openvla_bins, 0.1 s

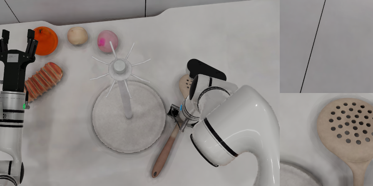R 114 79 990, -7 24 97, 89 45 -5, 14. L -291 -137 845, 6 -100 8, 96 4 -29, 63. Camera 1000, 0 -28 -96

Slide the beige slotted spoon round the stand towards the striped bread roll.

125 136 126 126 130 142 35 128 128 128 128 128 128 255
